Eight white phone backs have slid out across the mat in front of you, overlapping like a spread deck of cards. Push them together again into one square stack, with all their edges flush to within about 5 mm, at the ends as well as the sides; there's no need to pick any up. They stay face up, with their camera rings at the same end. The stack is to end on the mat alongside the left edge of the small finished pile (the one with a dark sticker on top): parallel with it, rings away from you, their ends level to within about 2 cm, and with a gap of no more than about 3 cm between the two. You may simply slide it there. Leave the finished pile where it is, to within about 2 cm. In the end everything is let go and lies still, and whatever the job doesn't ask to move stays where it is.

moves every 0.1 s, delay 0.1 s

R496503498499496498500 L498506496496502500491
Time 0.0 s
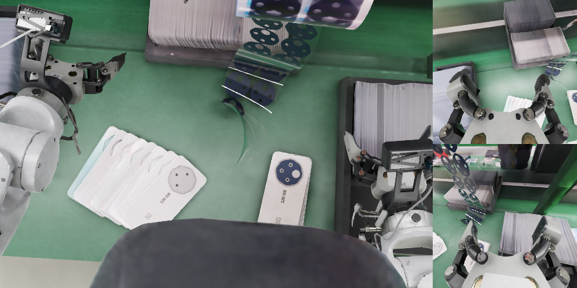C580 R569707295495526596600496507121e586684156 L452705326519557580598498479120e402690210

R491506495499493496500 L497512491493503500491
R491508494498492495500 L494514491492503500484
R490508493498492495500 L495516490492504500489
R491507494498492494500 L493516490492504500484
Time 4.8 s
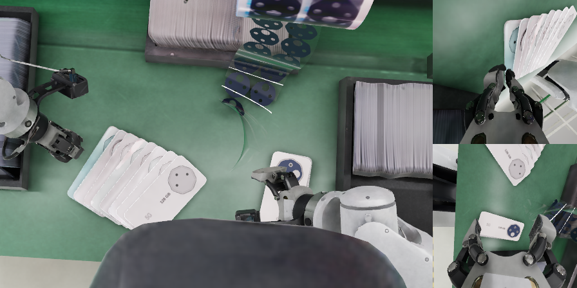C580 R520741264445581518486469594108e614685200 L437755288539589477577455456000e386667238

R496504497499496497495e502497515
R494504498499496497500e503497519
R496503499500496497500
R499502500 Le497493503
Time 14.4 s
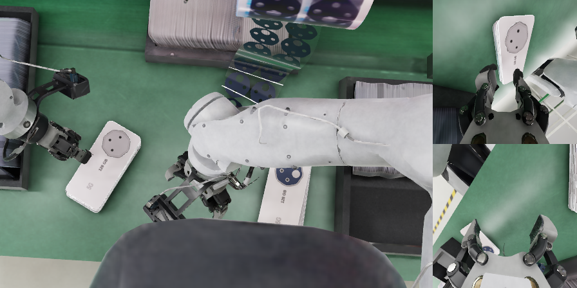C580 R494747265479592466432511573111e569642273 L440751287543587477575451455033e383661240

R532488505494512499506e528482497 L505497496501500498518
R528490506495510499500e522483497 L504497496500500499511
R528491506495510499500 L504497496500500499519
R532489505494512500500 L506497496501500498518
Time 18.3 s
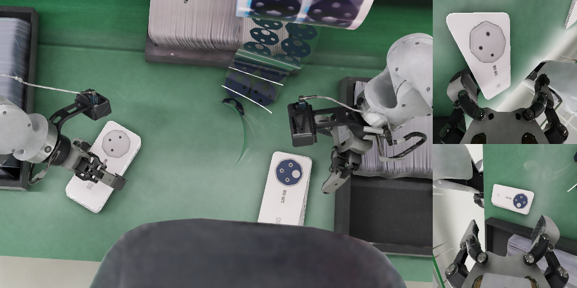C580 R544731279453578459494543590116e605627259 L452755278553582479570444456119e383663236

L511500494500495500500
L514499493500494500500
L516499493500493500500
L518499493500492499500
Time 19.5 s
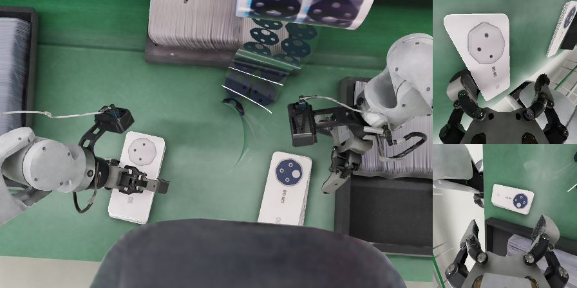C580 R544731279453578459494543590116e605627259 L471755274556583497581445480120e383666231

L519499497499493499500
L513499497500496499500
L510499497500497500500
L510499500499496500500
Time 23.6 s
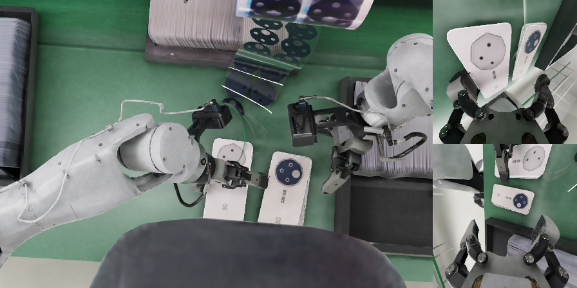C580 R544731279453578459494543590116e604625260 L516755274555583487583444492120e413686245

Re496496502 L511501498500503500500
L507501500
L505500500
L500499500501500500500
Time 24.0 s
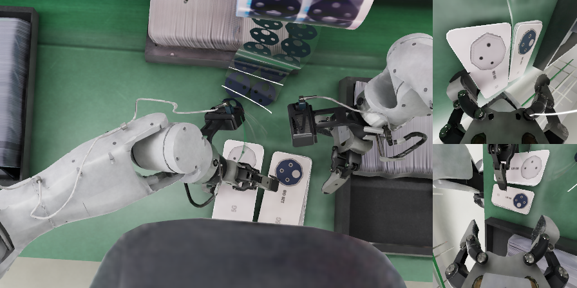C580 R544731279453578459494543590116e604625260 L520755273554583486582444489120e416686247

L496498500503500500500
L485492502504500500500
L476486503504500499500
R496502499500501497488 L470483507504500499500
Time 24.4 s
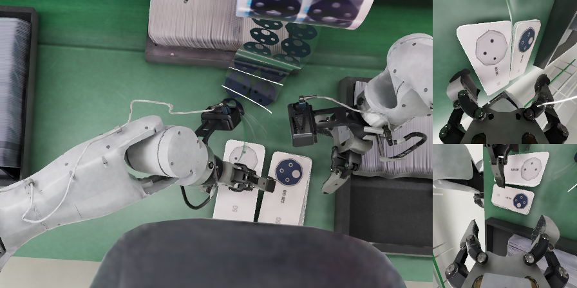C580 R544731279453578459494543590116e603624260 L516753273555583489582444487120e413685246

R492504499501501495488 L468483507503500499500
R490504498501499495492 L467483507503500499500
R494503498501499497500 L479490504e484494490
R493504498501500496484 L479491504502500500500e485494490
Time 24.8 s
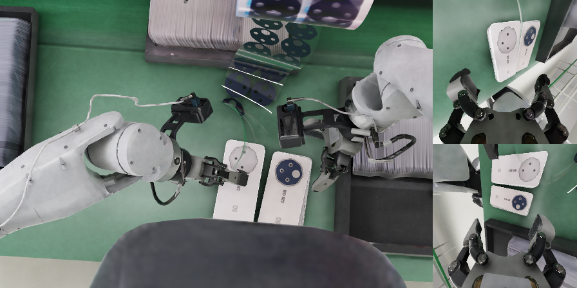C580 R541733279457581461497542591105e600623262 L504746276556583493581444484120e401680243

R490506498501501495484 L473489504502500499500
R487506498501500495490 L465487508503499500500
R493504498500499496500 L476492505
R491505498500500496483 L477493504501500500500
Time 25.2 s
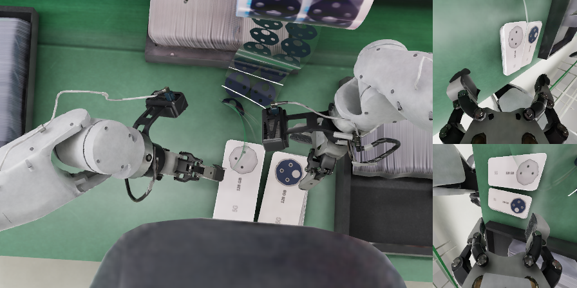C580 R537735279462585463500540592090e595622265 L494742279556583496581444482120e394675239

R488508499501501495483 L471491505501501499500
R486508497501500494490 L463491508
R482511499501499493500 L463492508
R477514502502499493500 L463493508
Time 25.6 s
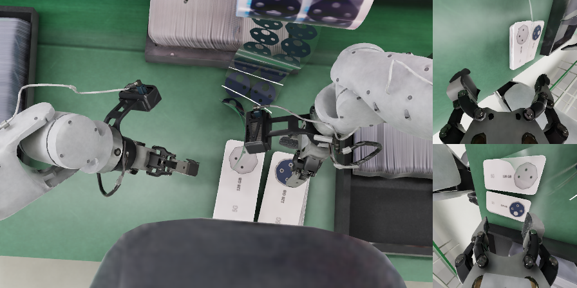C580 R533739279469588465504538592074e589621267 L482738281557582496580444481120e387669236

R482510502502500495500 L475496506
R482511505501500495500 L483499504
R480513509501500494500e479516508 L489499501
R479512508501500496500e481516506 L489499502
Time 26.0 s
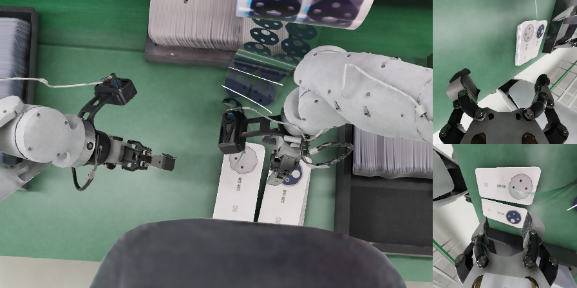C580 R525744281477592467508536593074e579624271 L474736283557582496580444481120e383665233

R482510507501501497500 L494500501
R487509507501500497500 L497501500e499502495
R488508505501500498500 L498501500
R490506504
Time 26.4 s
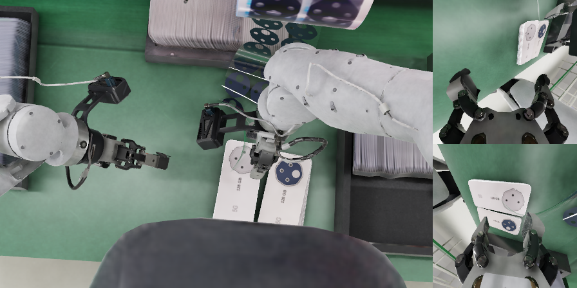C580 R519748284481593469510533594074e572629273 L472736283556582497581444481120e382664233

R492505503500500498500
R493504504
R493504503
R493504503500500499500
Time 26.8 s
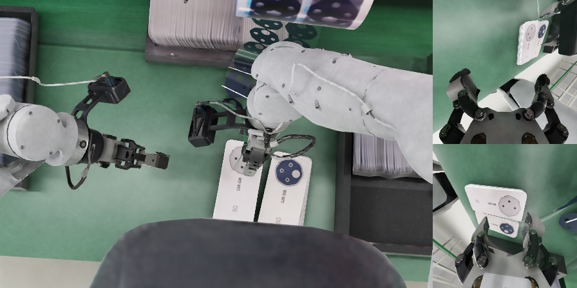C580 R516750285483594469511533594074e568631274 L472736283557582497581444481120e382664232

R493503502
R494502501
R498501500
hold
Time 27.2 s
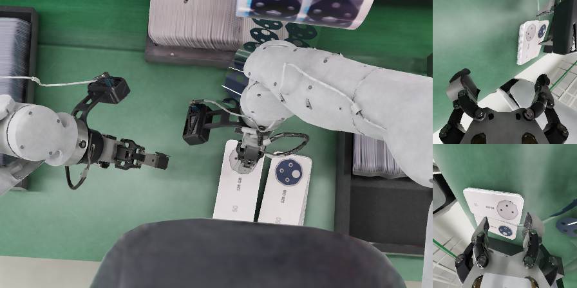C580 R515751286484594469511532594074e566633274 L472736283557582496581444481120e382664232

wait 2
R499507500
R498514500
R499512500499499500500
R500511498
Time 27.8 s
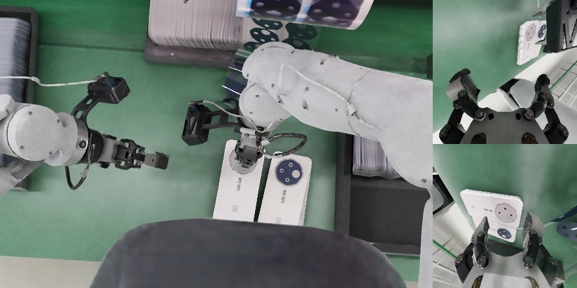C580 R514754286484594469511533594074e565635274 L472736283557582496581444481120e382664232

R500510498
R500508497
R500506497
R500505496
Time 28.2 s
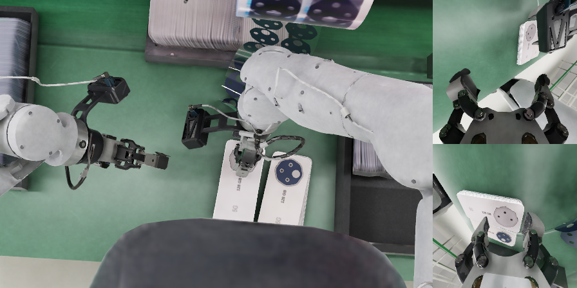C580 R514757285484594468510534594074e564638274 L472736283557582496581444481120e382664232

R499503494
R499501493
R499501494
R500500496
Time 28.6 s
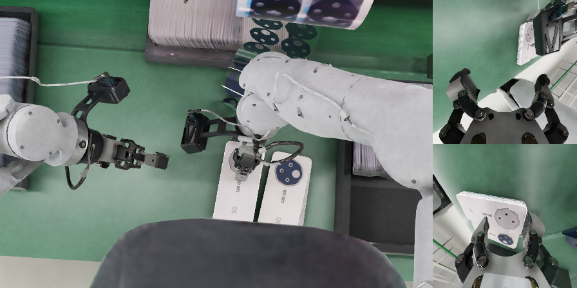C580 R513758283484594468511534594074e564639274 L472736283557582496581444481120e382664232

R500500498
R501500498
hold
hold
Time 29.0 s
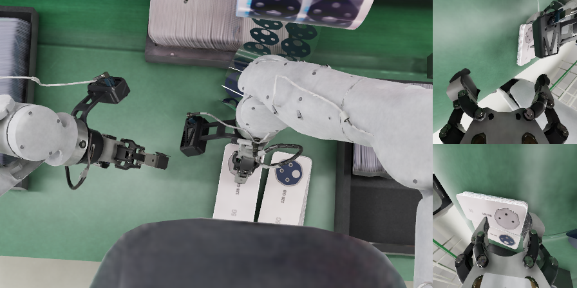C580 R513758282485594468510533594074e564638274 L472736283557582496581444481120e382664232

hold
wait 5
R500499503
R501498506
R501488507
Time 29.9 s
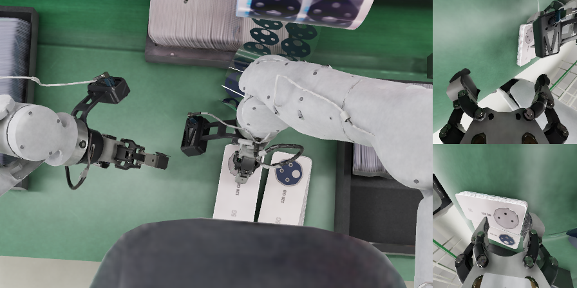C580 R514758283485594468510533594074e565637274 L472736283557582496581444481120e382664232

R501479506
R502469502501500503508
R504464497503500505508
R513462490508501508522
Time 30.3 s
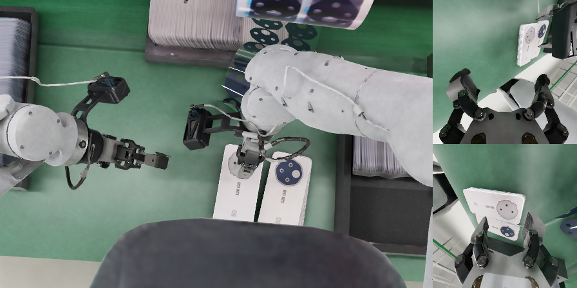C580 R515749284483594469510533594078e569631273 L472736283557582496581444481120e382664232

R520463483511501510518e559463482
R528468478510502510527e565472475
R526472479510503511518
R519483486506502507516
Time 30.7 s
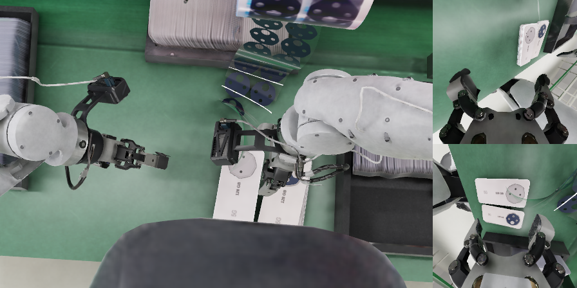C580 R524736278469594485509519598108e589618267 L472736283557582496581444481120e382664232

R511492492502501503508
R506496498502501502500
R506497497502501502500
R506497497
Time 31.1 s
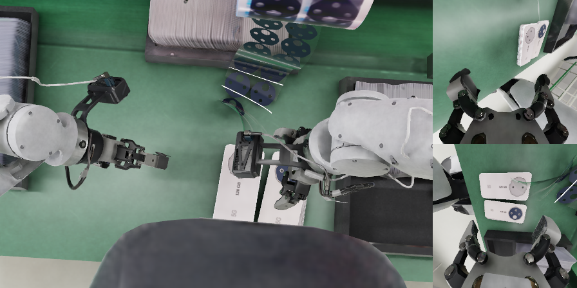C580 R528733275464593490509514599120e599614261 L472736283557582496581444481120e382664232

R504498498
hold
hold
hold
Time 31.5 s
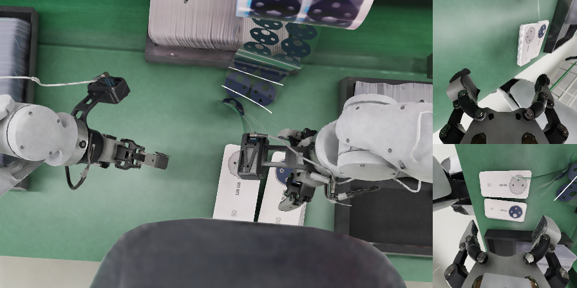C580 R530732275463593491510513599120e600614259 L472736283557582496581444481120e382664232

hold
hold
hold
hold
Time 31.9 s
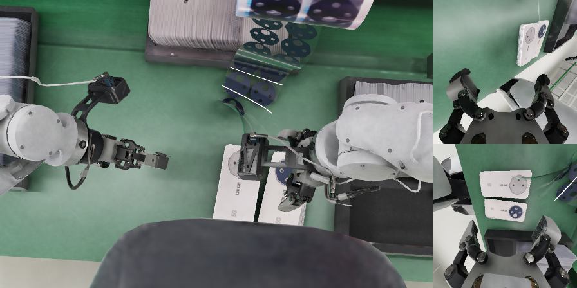C580 R530732275463593491510514599120e600614259 L472736283557582496581444481120e382664232

hold
hold
hold
hold
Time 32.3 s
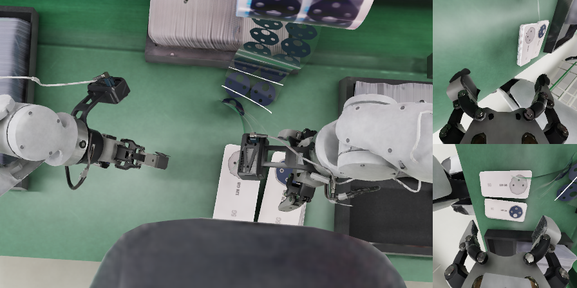C580 R530732275463593491510514599120e600614259 L472736283557582496581444481120e382664232

hold
hold
